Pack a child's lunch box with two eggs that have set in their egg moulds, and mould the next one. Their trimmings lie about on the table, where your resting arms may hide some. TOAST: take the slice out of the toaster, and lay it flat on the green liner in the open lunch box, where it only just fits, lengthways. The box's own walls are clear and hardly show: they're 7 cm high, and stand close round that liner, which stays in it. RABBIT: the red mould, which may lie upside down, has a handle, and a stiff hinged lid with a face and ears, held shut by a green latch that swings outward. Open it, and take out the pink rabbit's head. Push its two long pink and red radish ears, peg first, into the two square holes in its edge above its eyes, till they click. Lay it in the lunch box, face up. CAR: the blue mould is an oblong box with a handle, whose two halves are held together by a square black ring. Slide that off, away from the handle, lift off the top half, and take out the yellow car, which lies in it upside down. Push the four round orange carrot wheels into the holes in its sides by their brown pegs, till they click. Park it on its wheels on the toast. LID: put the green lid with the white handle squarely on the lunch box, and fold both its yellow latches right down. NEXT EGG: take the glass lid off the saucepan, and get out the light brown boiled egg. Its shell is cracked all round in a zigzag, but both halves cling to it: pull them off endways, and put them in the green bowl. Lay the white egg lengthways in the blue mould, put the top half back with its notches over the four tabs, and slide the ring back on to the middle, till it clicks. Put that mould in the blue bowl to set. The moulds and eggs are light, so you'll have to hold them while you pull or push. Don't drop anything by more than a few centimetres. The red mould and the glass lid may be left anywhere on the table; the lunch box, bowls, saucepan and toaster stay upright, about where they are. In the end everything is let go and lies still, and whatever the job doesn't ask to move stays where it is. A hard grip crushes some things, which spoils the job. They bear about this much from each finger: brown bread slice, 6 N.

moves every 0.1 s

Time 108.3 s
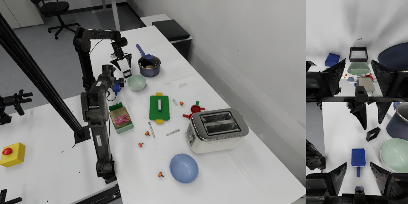C550 R438682440494575566600501508066 L452684479529586459582500557075

R499502502
R499502499
R499502498
R500502498
R499502498
R499502498
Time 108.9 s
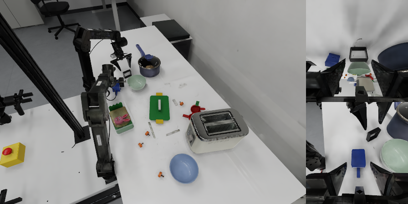C550 R438682440494576565600501508066 L452684479529586459582500557075

hold
hold
hold
hold
R499507506501499500500
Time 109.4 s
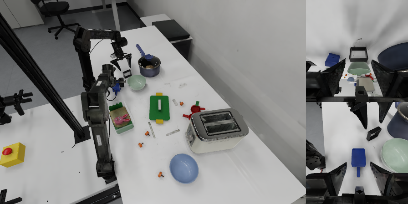C550 R438683440494576565600501509066 L452684479529586459582500557075

R499513510
R499513511
R499509511
R499505511
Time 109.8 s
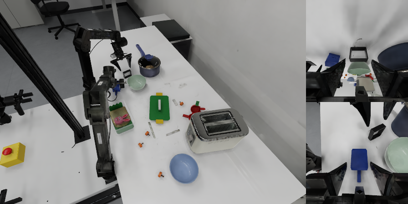C550 R437688442493577564600501510066 L452684479529586459582500557075

R500505509
R500504506
R500503506
R500503507
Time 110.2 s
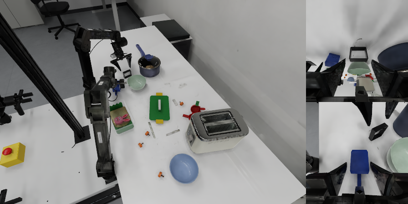C550 R437690445493576564599501510066 L452684479529586459582500557075

R500504508
R500504507
R500502504
R500499503
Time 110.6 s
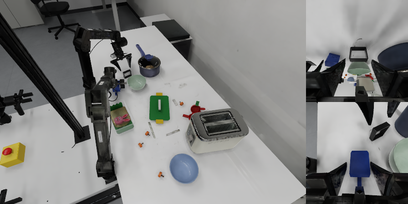C550 R436692446493576564599501510066 L452684479529586459582500557075

R500498502
R501498502
R501499502
hold
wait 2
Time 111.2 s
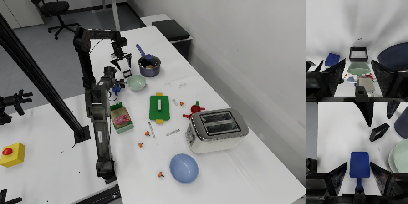C550 R436692447493576565599501510066 L452684479529586459582500557075

hold
hold
R500500500500500499460 L499500497502508499493
R500500500500500499460 L498500495505516498493
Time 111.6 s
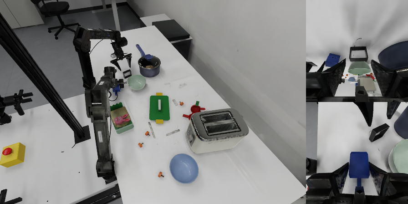C550 R437692447493576565599500510053 L452684479528586458585498553071

R500500500500500499460 L496501492506521498495
R500500500500500500460 L495501492507522498500
R500485499500500500460 L494501491507522498500
R500470499500500500460 L494500491507521498500
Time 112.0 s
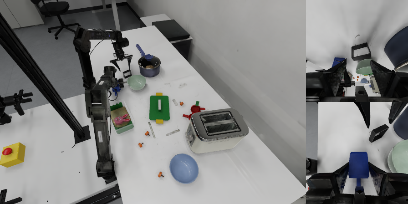C550 R437689447493576565599500510052 L451683476521589459595491528068

R500473499 L495501494504514499500
R506473493500495499490 L494502492504514499500
R512473487499490499490 L493502490505517499500
R511478489499491500490 L495501492504514499500
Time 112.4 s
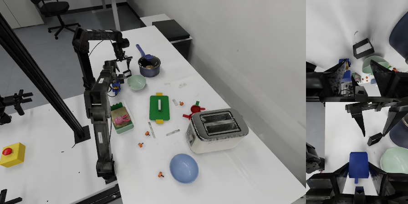C550 R439679445489576564599500516052 L450683472516590460599487510068

R517481486500490500490 L495501493504513499500
R520488480499487499490 L494502491505514500500
R522489477499486499490 L495501491505514499500
R525492477500487499490 L495501491504514499500
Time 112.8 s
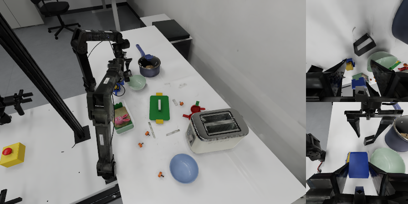C550 R447674440483576563596499528052 L449683470511592462599486495068

R525497475499486500490 L494502491504514499500
R524500474499485500490 L494502490504515499500
R526503473500485500490 L494501490505515499500
R525505473500485500490 L494501490505515499500
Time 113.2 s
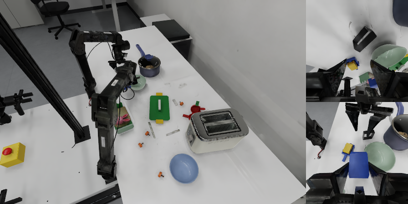C550 R459675431472576558590499544052 L447683465507594465595484474068

R524506474500485501490 L494501491505514499500
R523510474500485501490 L494502491505514499500
R521514474500485501490 L495501491505515499500
R520516475499485501490 L496501491505515498500
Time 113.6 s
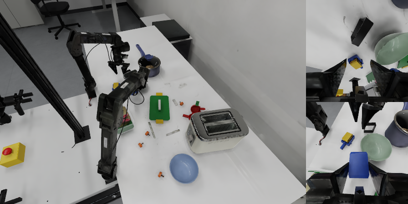C550 R470679422464576553581498558052 L445683461502595469589484457068

R516523478499484501490 L495501490505516498500
R514527480499482501490 L495501490505516498500
R509523485500484501490 L496501492505514498500
R502524490500490502490 L496501491506516498500
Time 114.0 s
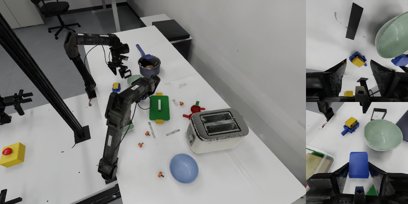C550 R477689416456578545570499571052 L442683457499597474579485440068

R496524496501496502490 L496501490506518497500
R493517499501498503490 L497501493505513498500
R495511499 L497502493505514498500
R495508499 L496502491506517497500
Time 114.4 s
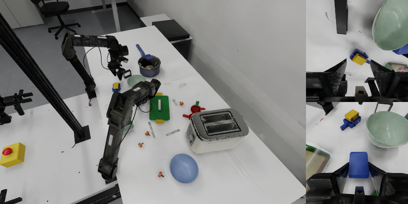C550 R477695416455577545569498573052 L441683453497598480565487426068

R495506498 L496501489507521497500
R495503498 L496500490507521497500
R496503496 L497501491507521497500
R496503496 L498501493506519497500
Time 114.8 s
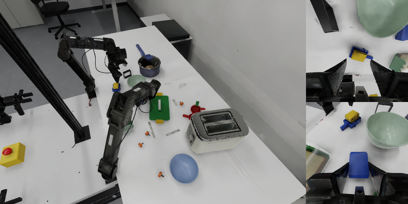C550 R477696416454576546568497573052 L438682448496599488543491410068

R496503496 L499501496505514497500
R497503496 L500501497505513497500
R497503496 L500501496505515497500
R498503497 L500501496504514497500
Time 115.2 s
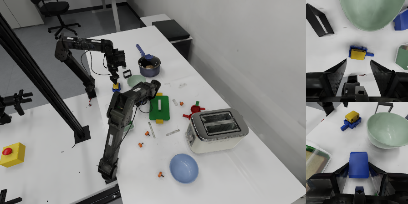C550 R477696416453576546568498573052 L437682446497600494526495404068

R498502497 L500501497505515497500
R499502497 L500501497506518497500
R499502498 L501500498505513497500
R499502498 L502500500503506498500
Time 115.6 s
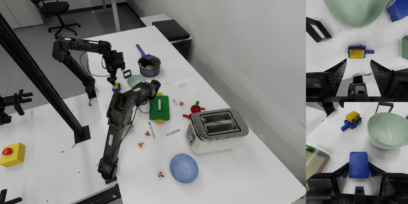C550 R476696416453575546568498573052 L437682445498600499510499400068

R500502498 L503501501
R500502498 L503501501
R500502499 L503501501
L503501501
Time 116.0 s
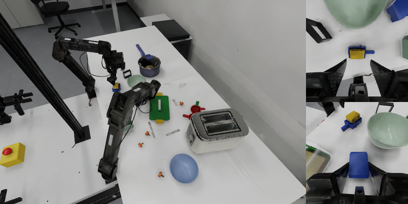C550 R476696416453575546568498573052 L437682445499600500509500400068

R500502499 L502501501
hold
hold
hold
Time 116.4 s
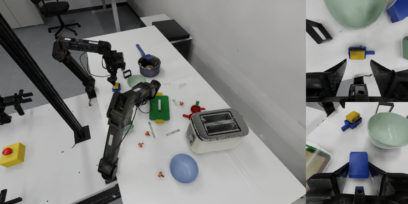C550 R476696416453575546568498573052 L437682445500600500509500400068

R500501499499500500516 L500511501
R500501499499500500516 L501521502
R504494496500500500513 L502521502
R507481500504500500500 L503515502
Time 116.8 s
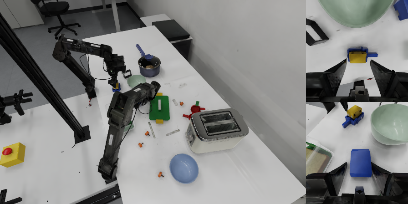C550 R476698413453578542568502573066 L437689445499600500508500400068

R508476499504500500500 L502510501
R506480502504500500500 L501506501
R504483502504500500500 L501504501
R504484502504500500500 L501504501
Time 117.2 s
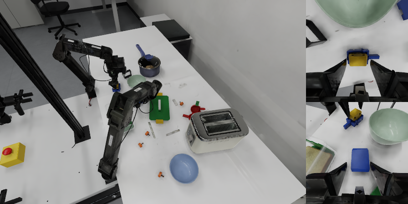C550 R478694412453578542568502573066 L437692446500600500508500400068

R505482502504500500500 L501504501
R505482502504500500500 L501504500
R504483502504500500500 L500504500
R504483502504500500500 L500504500
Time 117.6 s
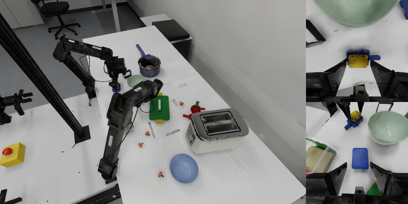C550 R479691411453578542568502573066 L437693446499600500508500400068

R505484503504500500500 L500503500
R504486504504500500500
R502489504504500500500
R501491505505500500500
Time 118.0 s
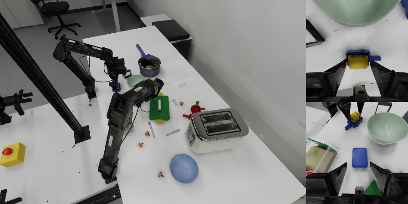C550 R480690410453578542568502573066 L437694446500600500508500400068

R501491505505500500500
R501491505504500500500
R502490506504500500500
R501491505504500501500
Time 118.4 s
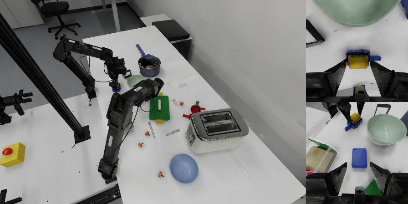C550 R480689411454578543568501573066 L437694446500600500508500400068

R500494503
R500497501
hold
hold
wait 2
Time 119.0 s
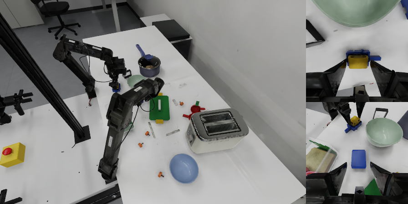C550 R480687411453576545568500573066 L437694446500600500508500400068

L501500500500500500460
L500500500500500500460
L500500500500500500460
L500500500500500500460
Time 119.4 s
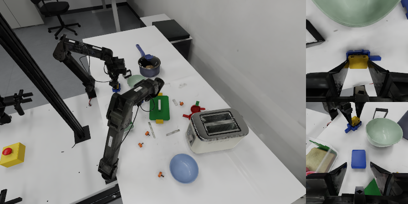C550 R480687411453576545568500573066 L437694446500600500508500400054

L500500500500500500460
hold
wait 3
R500495495499507500472 L500485500
R501489489498514500472 L500470500
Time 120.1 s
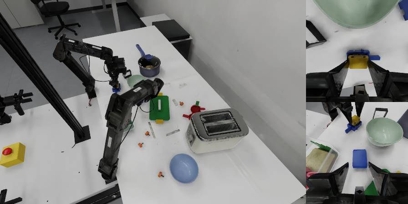C550 R479686410454576546571501570049 L438691446500600500508500400054

R503488491498514499482 L499471500
R504490487498516499500 L502476492495497497490
R504492480496520500500 L508475483490495493490
R504490476496521500500 L517477474486494489490
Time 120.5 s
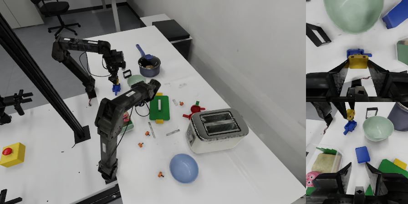C550 R479681403464577553584503554038 L441681443507600494512494401054

R505490477497520499500 L520482469486494490490
R505495480497517499500 L519488471487495492490
R505496480498515499500 L522489471488496492490
R505497479498515499500 L524491469488496493490
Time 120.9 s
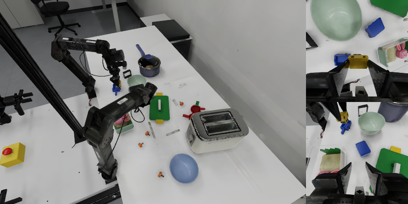C550 R479679394474578556593504537038 L447677432517597480515478404054

R505496477498516499500 L526492466487496493490
R505497485498512499500 L519494476490497494490
R506498484498511499500 L520494476491498495490
R505499479498513499500 L522496472490498496490
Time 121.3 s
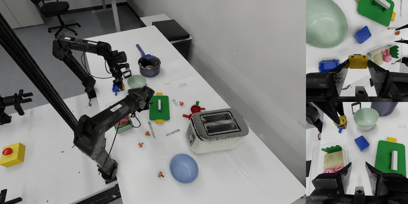C550 R479678387482580558597505523038 L454676422523593470517466408054

R505498474498515499500 L526495466488499495490
R505498483499511499500 L520495475490499495490
R505499482498512499500 L521495475490499495490
R504500477498513499500 L523496471489499496490
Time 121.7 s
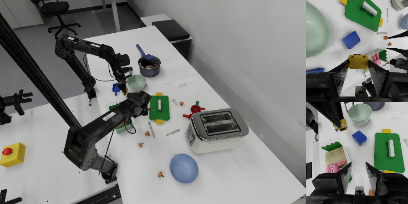C550 R479677379490580559599505509038 L462675412527587460516454412054

R505499473498515499500 L526497466488500496490
R505500480498512499500 L520496475491500497490
R504501480497512499500 L521495475490500497490
R504501476497513499500 L523496471489500497490
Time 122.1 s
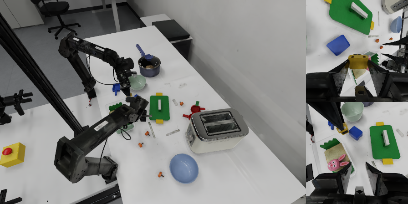C550 R480677371498581558600506495038 L469676403529582450516445418054

R504501471497515499500 L527497465487501497490
R504502479498512499500 L521496474490501497490
R504503480498512499500 L521495475489501497490
R505503477498513499500 L523495471488502497490
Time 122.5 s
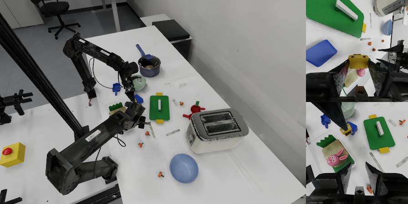C550 R480677362506582556598506481038 L476676393529574440514435426054

R505503472497515499500 L526496465486503498490
R504502479497512499500 L519496474489503498490
R504504478497513499500 L519495474488503498490
R504505474498516499500 L522495470486505499490
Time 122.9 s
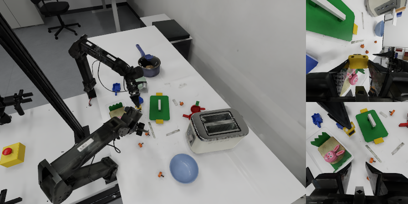C550 R480679354514584553594505467038 L483677383528565429512425435054

R504505472497516499500 L522496469485505499490
R504507470497518499500 L520495471483507501490
R505509469497520499500 L518493473482509501490
R504507477497516499500 L513494481486507500490
